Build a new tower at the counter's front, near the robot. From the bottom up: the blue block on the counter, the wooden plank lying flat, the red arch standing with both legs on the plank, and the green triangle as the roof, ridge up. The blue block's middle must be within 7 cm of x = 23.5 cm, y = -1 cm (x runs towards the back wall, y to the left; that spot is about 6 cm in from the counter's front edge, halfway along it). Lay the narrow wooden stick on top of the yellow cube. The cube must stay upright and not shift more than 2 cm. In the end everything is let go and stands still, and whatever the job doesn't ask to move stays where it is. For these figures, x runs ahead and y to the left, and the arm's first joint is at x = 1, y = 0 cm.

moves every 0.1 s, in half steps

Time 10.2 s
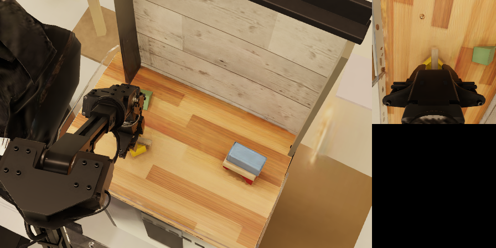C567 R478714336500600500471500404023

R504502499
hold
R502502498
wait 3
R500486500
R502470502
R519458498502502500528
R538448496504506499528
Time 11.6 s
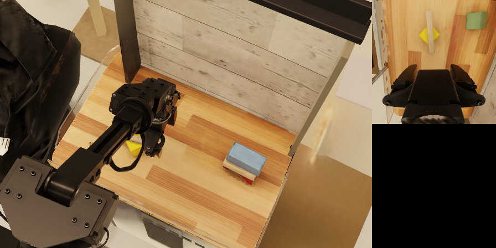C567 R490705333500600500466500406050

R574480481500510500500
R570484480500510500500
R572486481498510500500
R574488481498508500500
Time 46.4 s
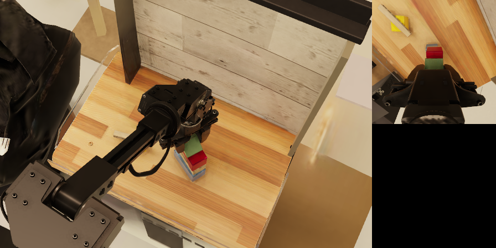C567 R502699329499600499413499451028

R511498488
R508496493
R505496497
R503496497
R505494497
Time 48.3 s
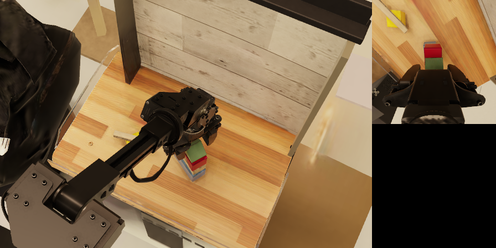C567 R503701328501600502413501450042

R498506500
R498506502
R498504500
hold
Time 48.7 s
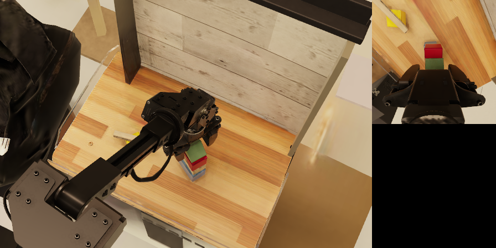C567 R503702328500600501413500450043

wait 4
R500478500
R500456500
R500438502502500500508
R505424507507500497508
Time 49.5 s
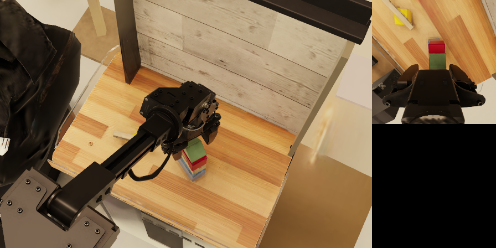C567 R502696327498600498413497450048

R505436507505500497505
R503448505505500497500
R501468504
R503480505
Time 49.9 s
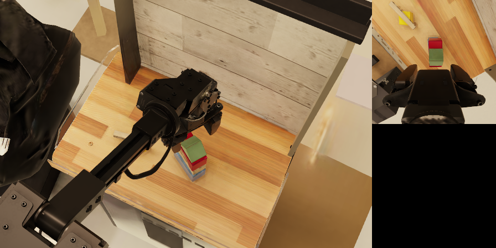C567 R503689327499600499413498450051

R503488503
R502490502
R502490502
R502490502
R502492502
hold
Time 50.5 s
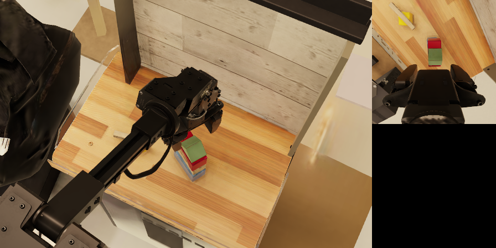C567 R503688328499600500413499450051

hold
hold
hold
hold
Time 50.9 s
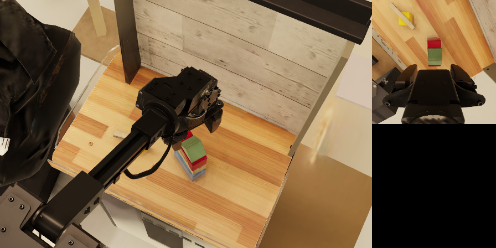C567 R503687328499600500413500450051

hold
hold
hold
hold
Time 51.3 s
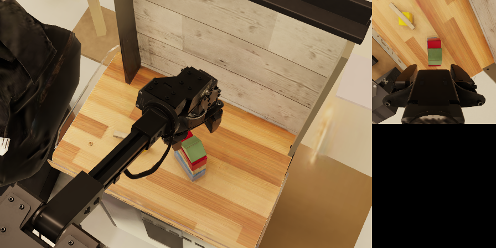C567 R503687328499600500413500450051

hold
hold
hold
hold
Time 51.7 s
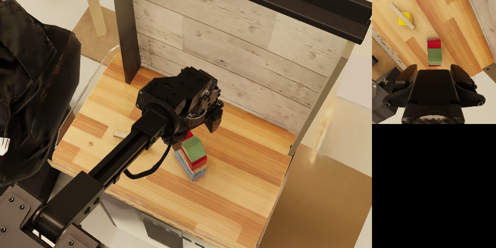C567 R503687328499600500413500450051

done
